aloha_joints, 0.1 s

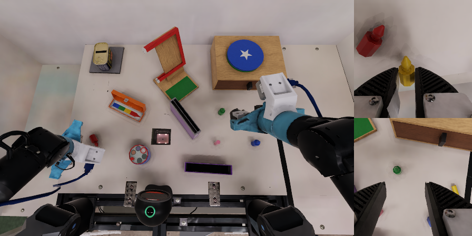R joints 14 67 -49 -5 48 7, 288 -224 149, 49 8 -87, 19 -98 2, 51. L joints -17 76 -33 25 56 73, 193 321 40, 8 34 -94, -97 23 0, 20. Camera 142 -26 585, 28 1 -96, 0 -100 -1
[-0.303, 1.322, -0.583, 0.437, 0.985, 1.277, 0.21, 0.247, 1.168, -0.860, -0.079, 0.831, 0.120, 0.54]

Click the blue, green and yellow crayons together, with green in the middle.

[-0.303, 1.322, -0.583, 0.437, 0.985, 1.277, 0.10, 0.270, 1.403, -0.870, -0.038, 0.713, 0.059, 0.54]
